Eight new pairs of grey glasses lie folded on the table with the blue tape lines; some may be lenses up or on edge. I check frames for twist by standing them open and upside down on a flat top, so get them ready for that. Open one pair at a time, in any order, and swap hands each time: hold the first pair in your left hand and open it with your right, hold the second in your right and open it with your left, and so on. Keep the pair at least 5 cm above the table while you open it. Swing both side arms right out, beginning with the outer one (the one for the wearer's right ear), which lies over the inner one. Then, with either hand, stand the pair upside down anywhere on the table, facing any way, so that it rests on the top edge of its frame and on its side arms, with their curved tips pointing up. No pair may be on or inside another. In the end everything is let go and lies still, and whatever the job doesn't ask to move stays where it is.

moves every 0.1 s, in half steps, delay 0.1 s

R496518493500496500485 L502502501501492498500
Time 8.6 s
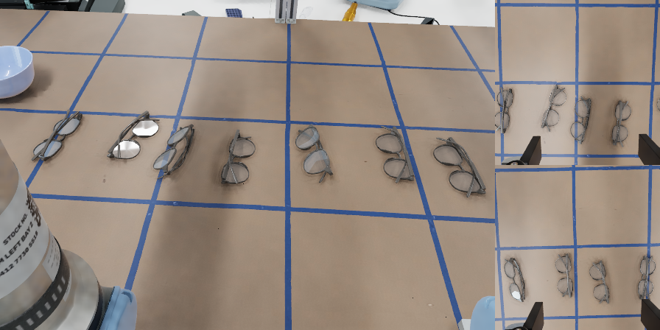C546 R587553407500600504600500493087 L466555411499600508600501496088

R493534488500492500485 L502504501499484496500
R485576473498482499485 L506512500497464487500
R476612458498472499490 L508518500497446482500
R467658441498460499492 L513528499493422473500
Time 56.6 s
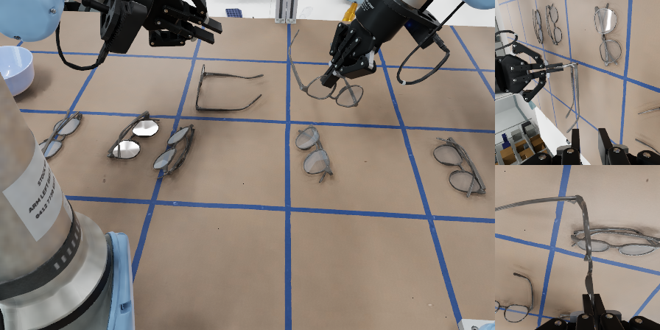C546 R537609401455589498517506402004 L486586405582553522444583509019

R583556544473532440497 L411486535463524483500
R594576549473536432497 L404486537460526480500
R585596545478534438497 L419488531467522484500
R574608540482530447497 L435490525475518487500
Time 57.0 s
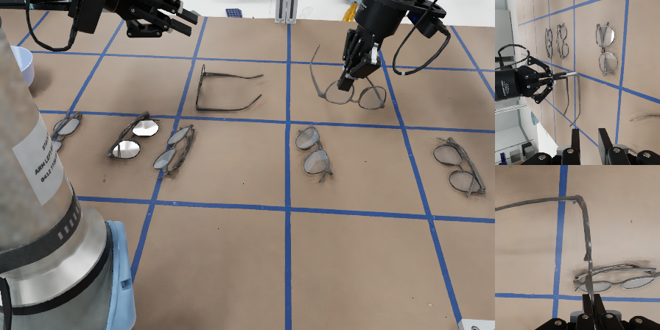C546 R547616407477597492503492400004 L476585410587550505450587501019

R549608526489520464497 L458492515484512491500
R529604516494512477497 L476496510491508495500
R514584510497506489497 L486498504495504496500
R505564504500502494497 L493500504
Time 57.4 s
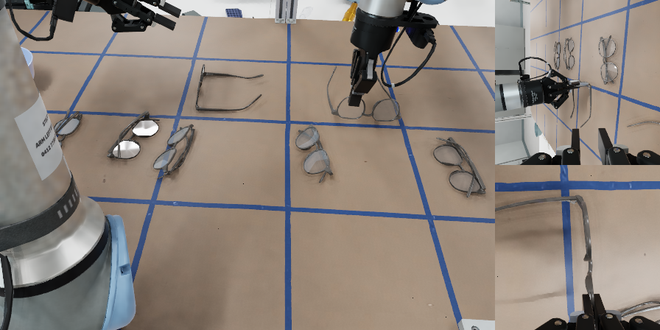C546 R554628411494599487491487401004 L470584412589546496454589497019

R502544499 L495500503
R501526498
R499516498498500499519
R499510498498500499519
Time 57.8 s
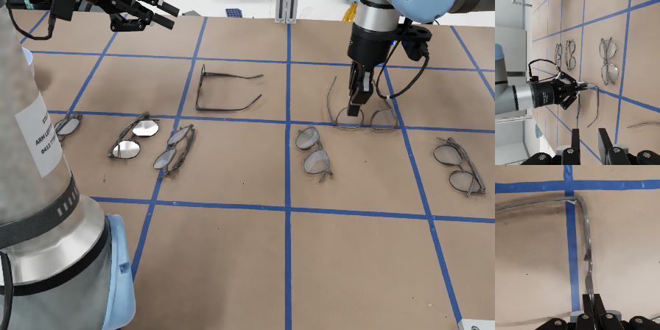C546 R555634411495599487490487401004 L469583412589545495455589496019

R499506498498500499519
R499504498500500500519
R498502499500500500512
hold
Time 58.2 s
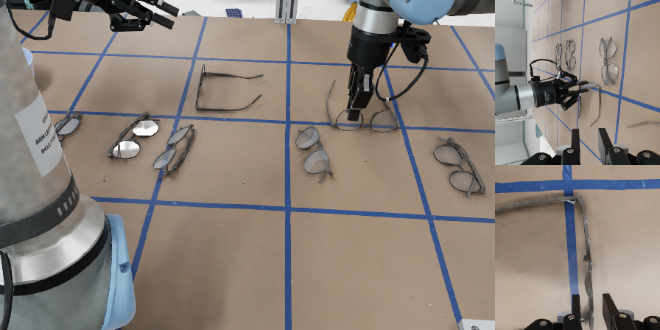C546 R555635411496599487490487401023 L469583412589545495455589496019

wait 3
R500486500
R501470502
R503442505
R503414511
R496410501503482503500
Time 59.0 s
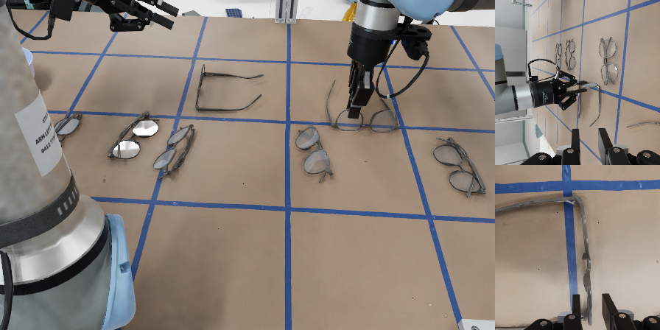C546 R555633411496599487490486401022 L469583412589545495455589496019

R488416490505464504500
R473442470509432507500
R458466449512404508500
R445488429514374510540
